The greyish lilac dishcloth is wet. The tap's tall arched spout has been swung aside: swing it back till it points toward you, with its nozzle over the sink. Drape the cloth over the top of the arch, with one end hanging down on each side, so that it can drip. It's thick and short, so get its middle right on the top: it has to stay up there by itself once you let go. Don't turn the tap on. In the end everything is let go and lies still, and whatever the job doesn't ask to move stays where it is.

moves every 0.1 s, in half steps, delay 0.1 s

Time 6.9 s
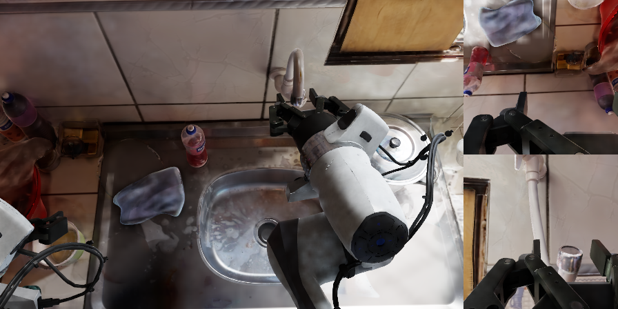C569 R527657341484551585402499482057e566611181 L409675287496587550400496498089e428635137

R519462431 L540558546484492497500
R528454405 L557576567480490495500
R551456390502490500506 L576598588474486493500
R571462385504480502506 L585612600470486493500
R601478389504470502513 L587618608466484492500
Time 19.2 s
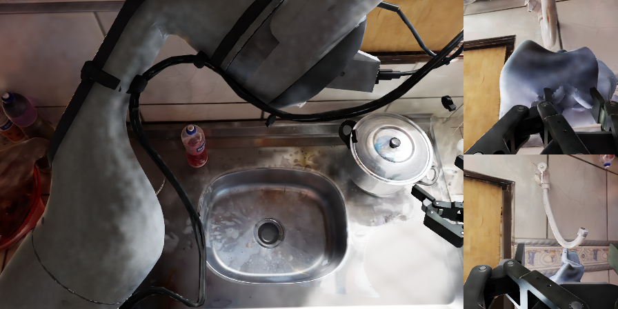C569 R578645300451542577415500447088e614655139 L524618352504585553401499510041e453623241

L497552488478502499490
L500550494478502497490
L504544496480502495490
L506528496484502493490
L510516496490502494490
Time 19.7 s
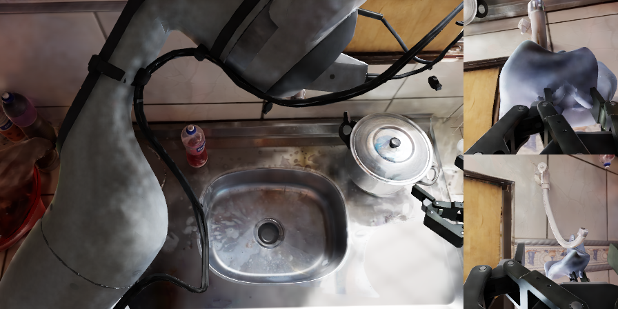C569 R578645300451542577415500447088e614655139 L521627351501591542400496509041e454626243

L510506492492502494490
L510502490494502494490
L508500490496502494490
L506500492496502496490
L502500496e498498500
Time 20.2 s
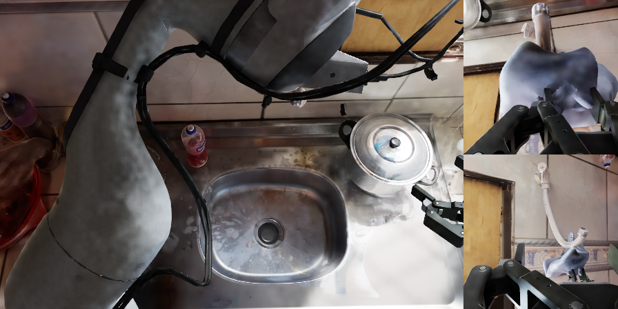C569 R578645300451542577415500447088e614655139 L522629350502592540401498510041e455627245

hold
hold
hold
hold
hold
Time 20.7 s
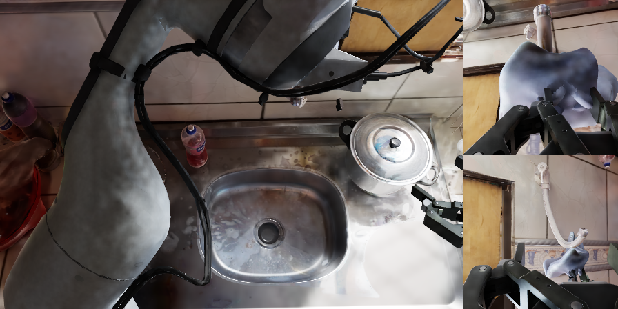C569 R578645300451542577415500447088e614655139 L522629350504592539401500510041e455627245

hold
hold
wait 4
L512508497498500500490
L524514493
L534522492496500500490
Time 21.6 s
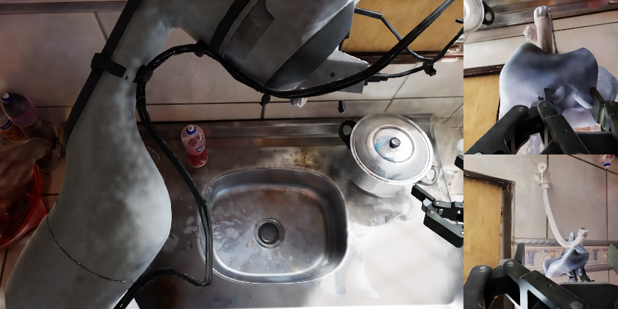C569 R578645300451542577415500447088e614655139 L522629349503592538401499511041e456628245

L540528494
L536534502492498500490
L528538509490496500490e567568531
L521538515490496500490
L521540521490496498490
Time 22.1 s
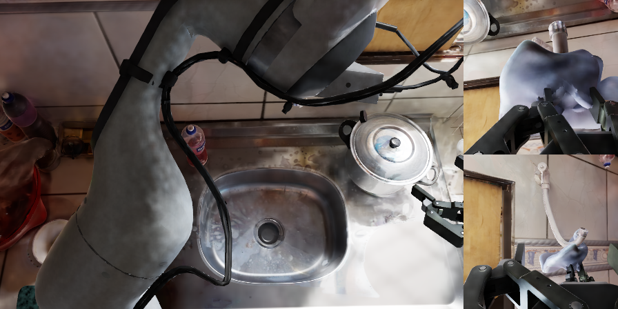C569 R578645300451542577415500447088e614655139 L528634346502594534401498512041e461632246

L511528523492496498490
L505518518
L503516514
L503516514
L503516512
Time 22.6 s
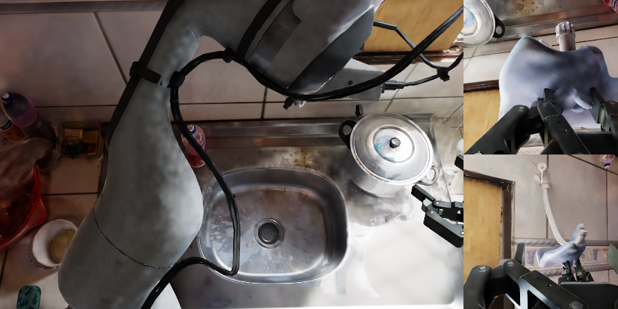C569 R578645300451542577415500447088e614655139 L529636348505595532401501511041e465637249

L503514512
L503514512
L503514512
L504518510504498502514
L505518512504498502506
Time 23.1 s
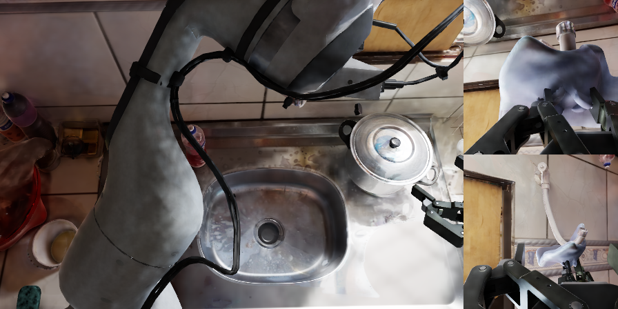C569 R578645300451542577415500447088e614655139 L529636348505595532401501511041e465637249

L504520510506498502506
L506522510508498500507e419430478
L500518506510498500505e407418470
L490516492510496504512
L487516479510496504507
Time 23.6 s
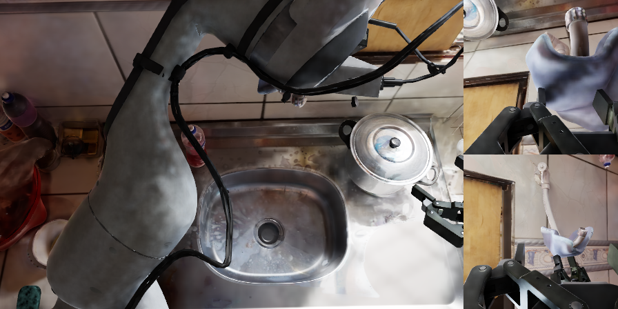C569 R578645300451542577415500447088e614655139 L532639352507593535401503513054e460634249

L491516476510494504513
L491516476510494502507
L489512477506494502506
L487508479504494502500
L489506483
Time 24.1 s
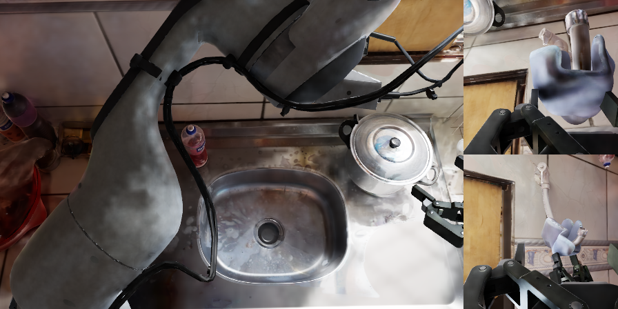C569 R578645300451542577415500447088e614655139 L532641351506592539401501513067e453626245

L493502486
L493502488
L493504486
L495512488
L500518490
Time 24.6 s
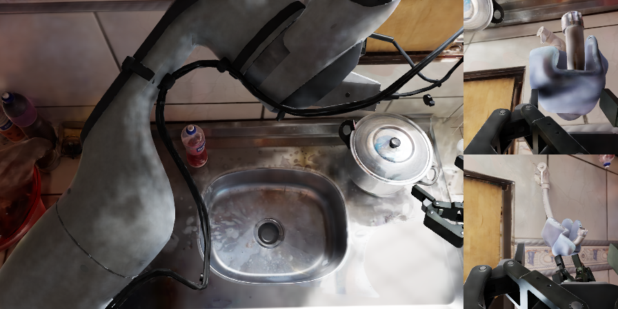C569 R578645300451542577415500447088e614655139 L530639350506591541401502510067e450624243

L504518494
L506512498
L504504502
L502498504
L502496504
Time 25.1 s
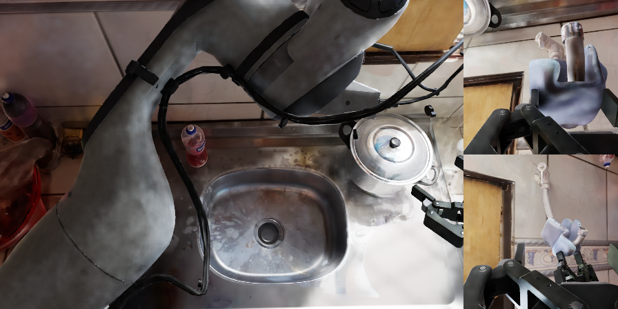C569 R578645300451542577415500447088e614655139 L530642349504591540400500510067e449623242

L502496504
L502496504
L502496504
L502498504
hold
hold
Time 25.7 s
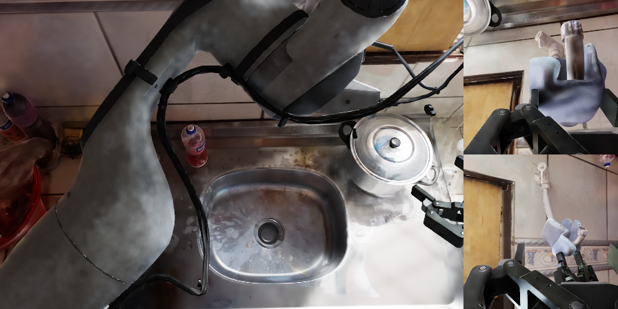C569 R578645300451542577415500447088e614655139 L530641349504591541400500510067e449623242

hold
hold
L502504502
hold
hold
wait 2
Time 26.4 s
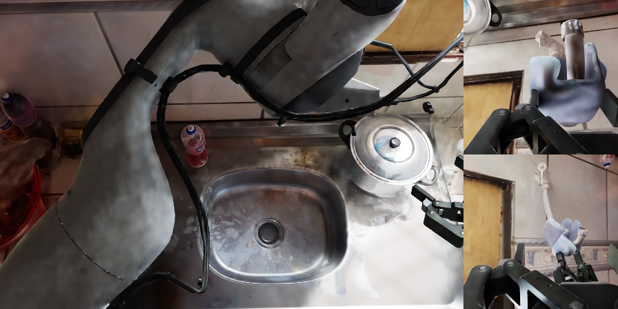C569 R578645300451542577415500447088e614655139 L530641349504591540400501510067e449623242

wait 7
L498500496500500500505
L498498494500500500505
L498498490500500500513
L499498488500500500508
L497496486500500500516
L495494486500500500509
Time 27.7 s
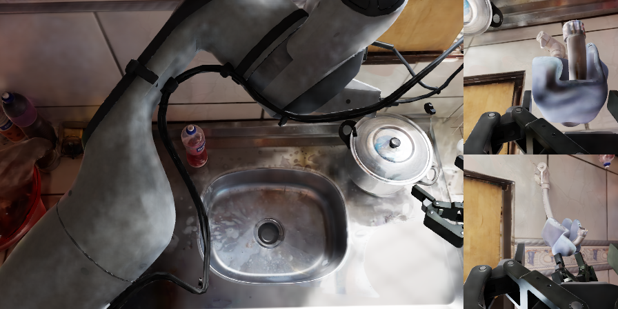C569 R578645300451542577415500447088e614655139 L531641349505591540401501510080e449623242

L493482484504500500508
L493468484508500500500
L491452482514500499500
L489442479518498499500
L481430469526498499500
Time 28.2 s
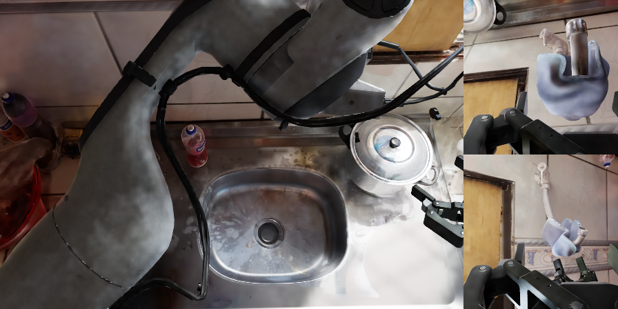C569 R578645300451542577415500447088e614655139 L532637348507590543401502511088e449621240

L474424459534496500500
L451438434534500502500
L428458409530502501500
L399486387526504505500
L374510378526504509500
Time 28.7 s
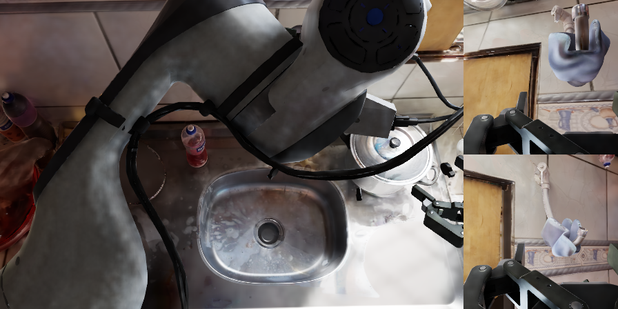C569 R578645300451542577415500447088e614655139 L533622340516581556402507519088e443613224

L363524386524500509500
L363528396522496509500
L382528420518494505500
L407524442514494503500
L435522467510496500500
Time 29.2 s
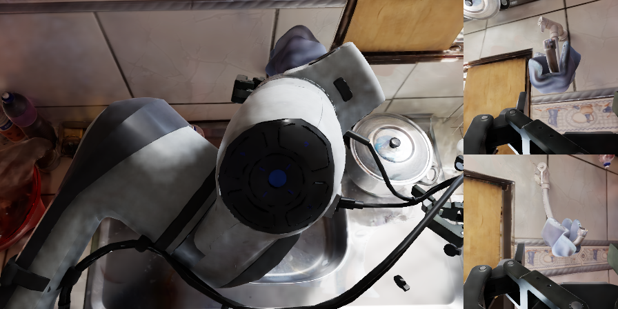C569 R578645300451542577415500447088e614655139 L520621322518576563403501525088e437607191

L455520484506496498500
L466518494
L472516499
L474512499
L474510497
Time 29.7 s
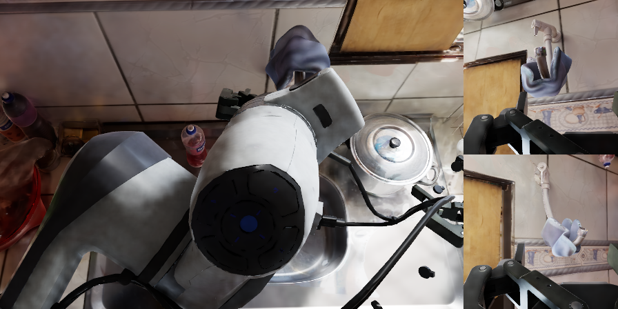C569 R578645300451542577415500447088e614655139 L515622318517574565403500525088e436609183

L476510495
L480508493
L488506491
L496504494
hold
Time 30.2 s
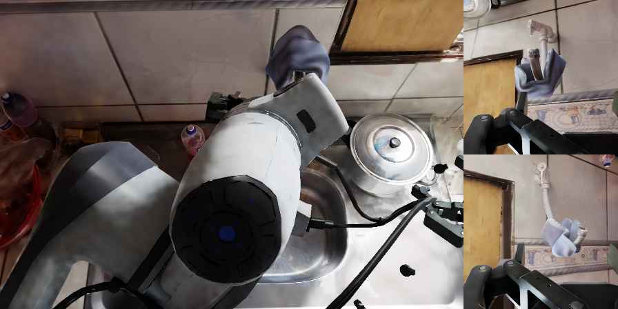C569 R578645300451542577415500447088e614655139 L512623318516573566403501523088e435609180

L504500502
L504500506
L504500506
L504500506
L504500506
L504500506
L504500506
L504500506
L504500506
L504498504
L504498504
L504496502
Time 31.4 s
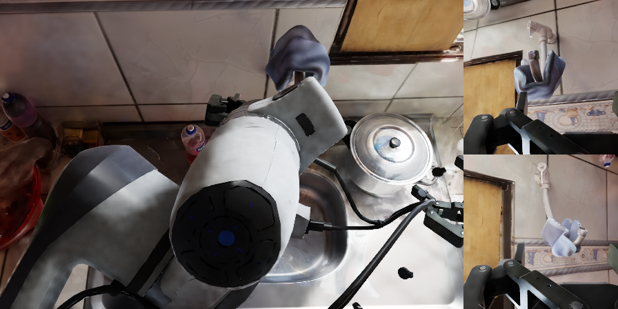C569 R578645300451542577415500447088e614655139 L512624318516573566403500523088e435609179

L502496502
hold
hold
hold
hold
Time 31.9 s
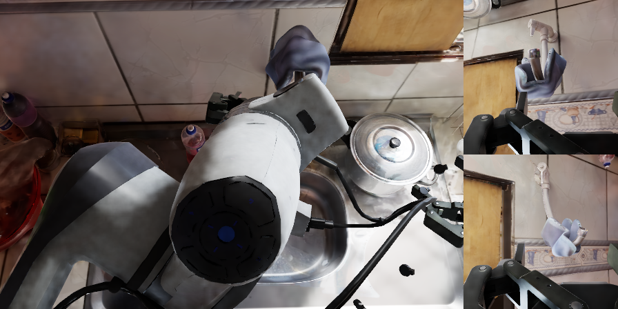C569 R578645300451542577415500447088e614655139 L512623318517573566403501524088e435609180

hold
hold
hold
hold
hold
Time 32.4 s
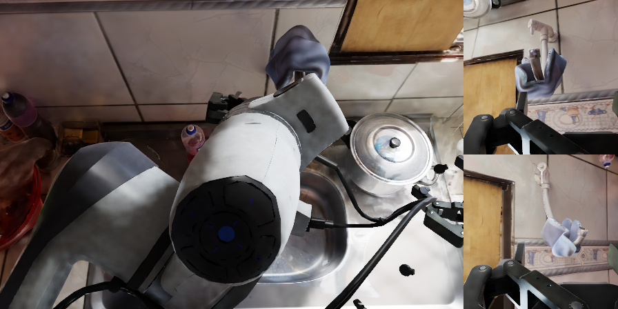C569 R578645300451542577415500447088e614655139 L512623318517573566403501524088e435609180

hold
hold
hold
hold
hold
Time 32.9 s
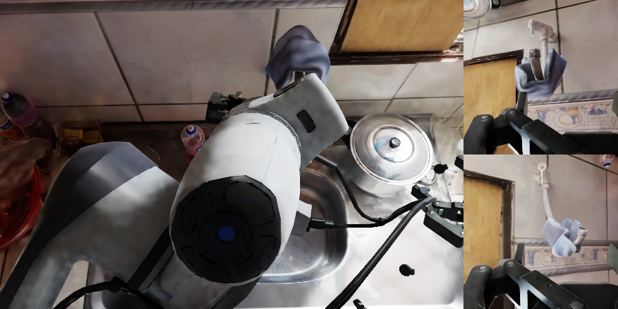C569 R578645300451542577415500447088e614655139 L512623318517573566403501524088e435609180

done
